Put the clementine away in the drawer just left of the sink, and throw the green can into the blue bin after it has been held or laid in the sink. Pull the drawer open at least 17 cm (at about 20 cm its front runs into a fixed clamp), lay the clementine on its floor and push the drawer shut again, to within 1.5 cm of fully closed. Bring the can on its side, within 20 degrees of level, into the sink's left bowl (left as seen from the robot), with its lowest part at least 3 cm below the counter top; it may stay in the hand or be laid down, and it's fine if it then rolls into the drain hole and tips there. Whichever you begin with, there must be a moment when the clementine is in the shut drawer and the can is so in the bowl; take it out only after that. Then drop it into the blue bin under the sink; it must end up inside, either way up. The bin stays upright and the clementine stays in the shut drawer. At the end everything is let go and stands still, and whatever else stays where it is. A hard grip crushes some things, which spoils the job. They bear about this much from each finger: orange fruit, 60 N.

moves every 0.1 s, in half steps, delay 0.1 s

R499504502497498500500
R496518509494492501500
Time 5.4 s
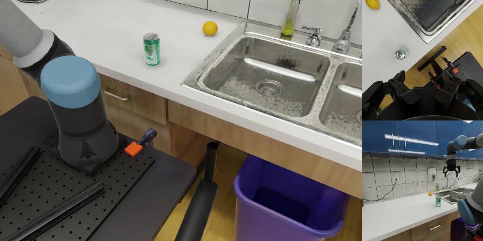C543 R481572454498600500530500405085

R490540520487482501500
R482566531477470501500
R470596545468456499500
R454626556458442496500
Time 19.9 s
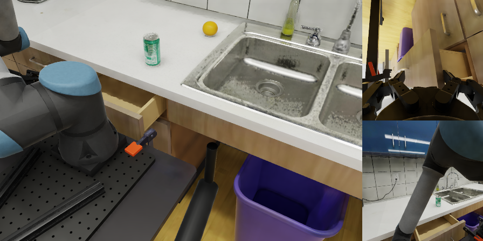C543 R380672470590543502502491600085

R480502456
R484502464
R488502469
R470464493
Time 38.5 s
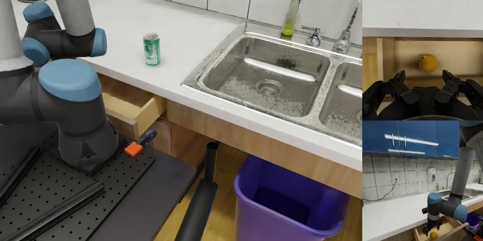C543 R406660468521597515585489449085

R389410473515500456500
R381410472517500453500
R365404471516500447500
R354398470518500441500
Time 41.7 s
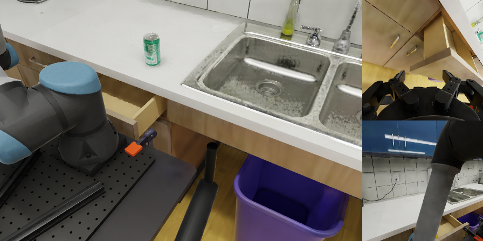C543 R367681466575556535566431469085

R501534498498494493500
R501516498
R500508500
hold
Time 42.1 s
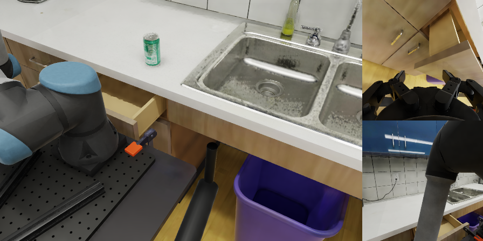C543 R367685466576554536564429472085

hold
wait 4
R506498509
R512498521
R518498530
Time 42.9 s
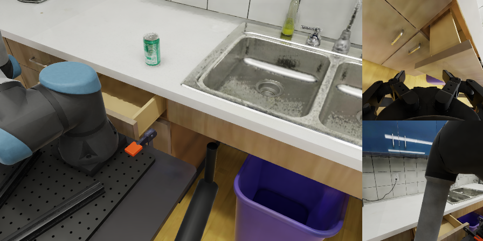C543 R367685467576554536564429472085

R524498538
R528500540
R529500541
R531500542
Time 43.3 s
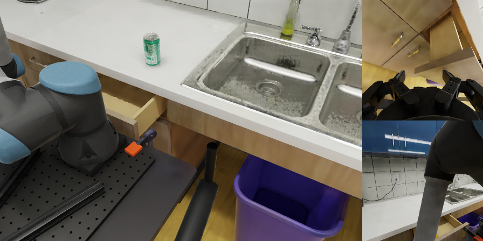C543 R369685471575555536565429472085

R529500541
R531500542
R531500542
R531500542
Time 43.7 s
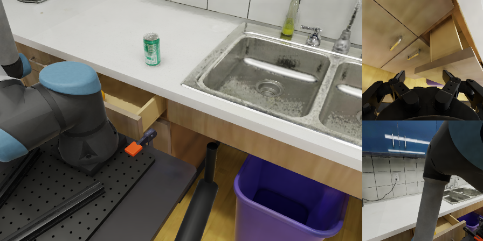C543 R372685476575555536565429472085

R531500542
R531500542
R532500544
R532500544
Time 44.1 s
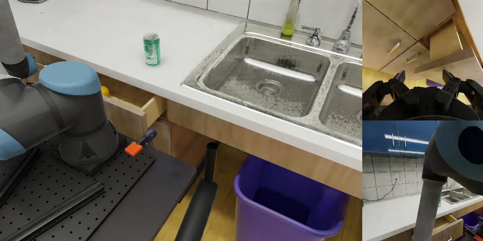C543 R375685481575555536565429472085

R531500542
R531502542
R531502542
R531500542
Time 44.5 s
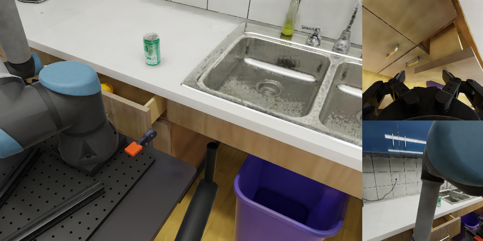C543 R378685486576554536565429472085

R530500544
R530500544
R530500544
R531500545
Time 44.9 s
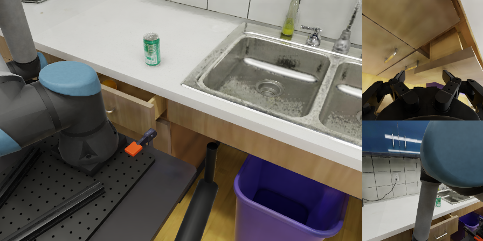C543 R381685491576554536565429472085

R530500544
R530500544
R530500544
R530500544
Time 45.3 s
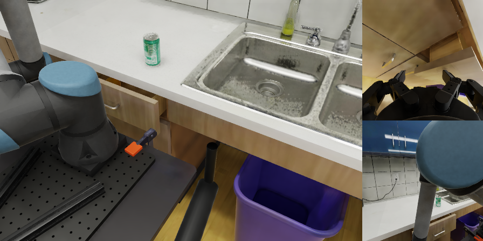C543 R384685496576554536565429472085

R530500544
R531500545
R531500545
R531500545
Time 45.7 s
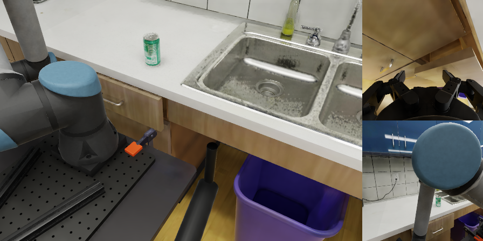C543 R387685501576554536565429472085

R528500540
R524500535
R522500531
R519500524
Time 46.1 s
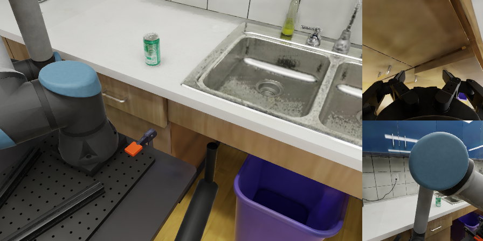C543 R390685505576554536565429472085

R517500520
R478472499
R442444477
R412414461502504501500
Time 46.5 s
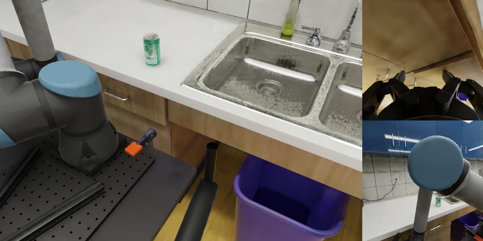C543 R390684507576554536564429472085

R389392448504506501500
R402364451515516503500
R419344455525528506500
R446372468524524508500
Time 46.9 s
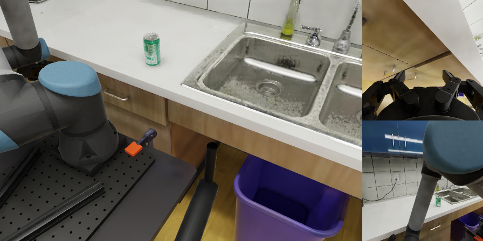C543 R378671501577554535564430468085

R472372477530532510500
R489372485535536510500
R503366490539540511500
R509358492543544512500
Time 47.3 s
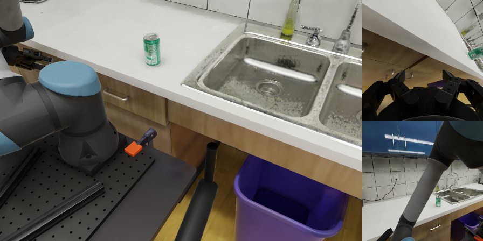C543 R374656498579552531561437451085

R525356493543546512500
R540356497545548513500
R537390497535538510500
R530424500524526508500
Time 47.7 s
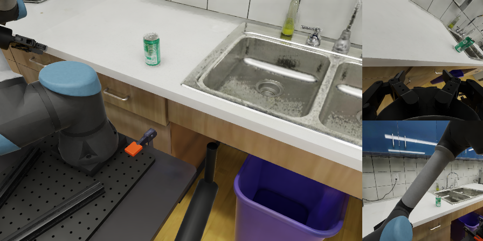C543 R377639498582551525552451430085

R520454500515516503500
R512474501506508502500
R506486502504504501500
R506490502
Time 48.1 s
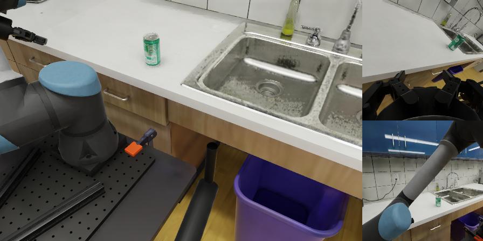C543 R379634497583551523549456425085

R503494502
R503496502
hold
hold
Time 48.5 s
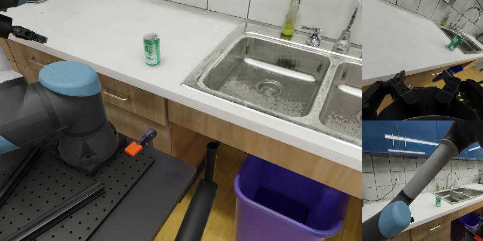C543 R379633498583551523548457424085

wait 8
R509500502500502500500
R541496508505508504500
R587488517511516508500
R643478521519524511500
R699468519528534516500
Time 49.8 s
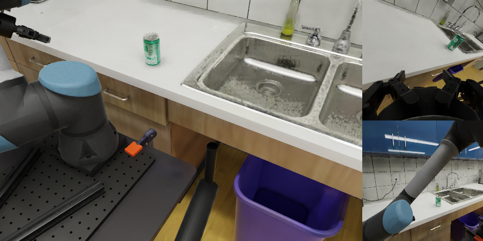C543 R386633499583552521546459421085

R743458507534540518500
R699464502529534514500
R718458484533536512500
R727454461537540510500
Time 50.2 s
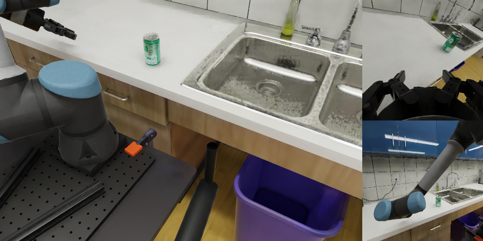C543 R411629500582555516536472411085

R745448437541544508500
R694458442532536506500
R686456426532534504500
R666460419532532501500
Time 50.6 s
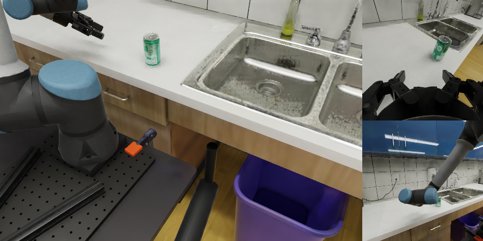C543 R437624494582556511521487403085

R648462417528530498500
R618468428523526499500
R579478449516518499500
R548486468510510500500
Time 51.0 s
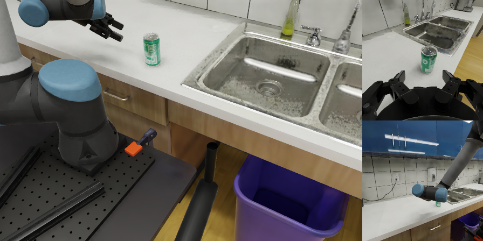C543 R454620485583555507510497401085

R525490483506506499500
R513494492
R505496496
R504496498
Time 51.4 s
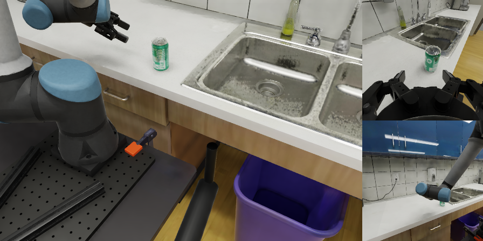C543 R457620483584554506508499400085

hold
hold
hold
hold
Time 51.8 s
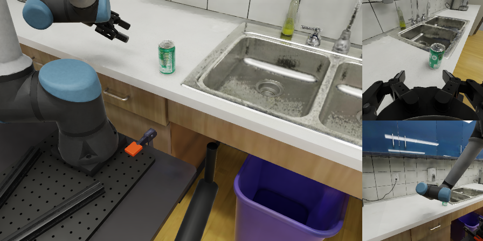C543 R457619483584554506507500400085

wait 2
R508504496
R519506491
R529510487
R536512482
R540516480
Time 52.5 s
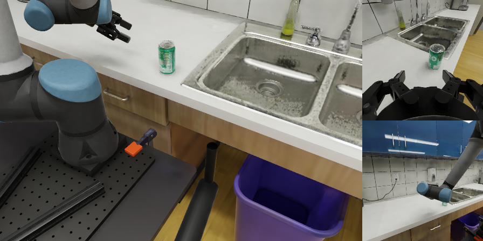C543 R460619482584554506507500400085

R541516478
R544516478
R541516478
R541516478
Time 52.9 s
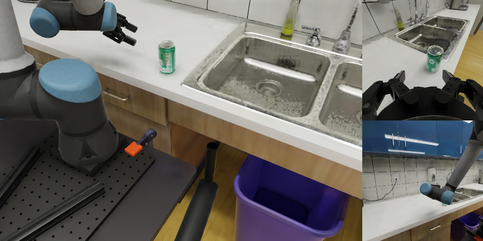C543 R465621479584554506507501400085

R541516478
R541516478
R541518478
R543518479
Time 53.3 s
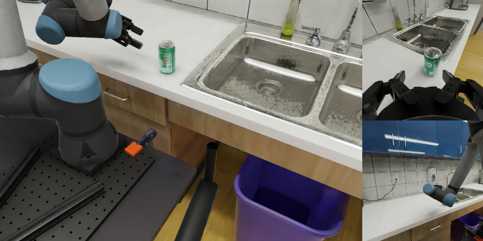C543 R470622477584554506507501400085

R543518479
R543516479
R540516480
R540516480
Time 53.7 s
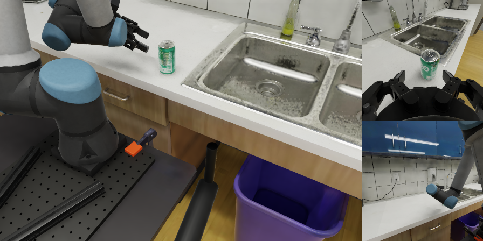C543 R475624474584554506507500400085

R541518481
R541518481
R543520482
R536518484
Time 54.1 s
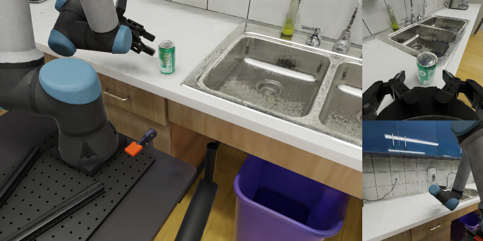C543 R480625472584554506507500400085

R535520489
R536522494
R537526497
R540528500
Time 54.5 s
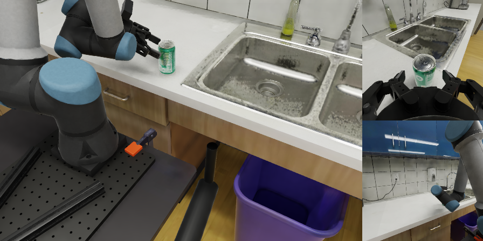C543 R484627471584554506507500400085

R540530500
R532524501
R529522501
R525520503
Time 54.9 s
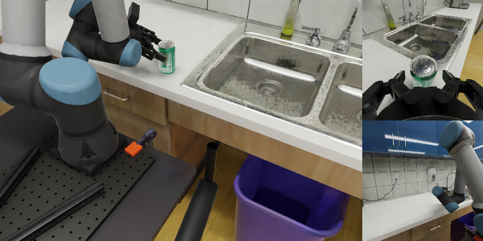C543 R489630471584554506507500400085

R519516504499498502460
R513512502499498502460
R508508503499498502460
R503504502
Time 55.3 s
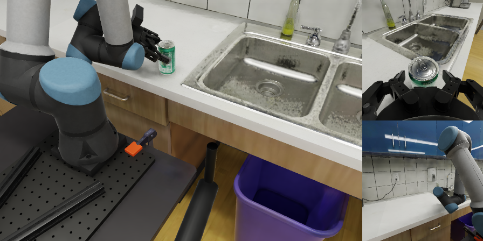C543 R491632471584554506507500400074

R502504501500500500460
R502504501500500500465
R500504503500500500472
R500504503500500500472
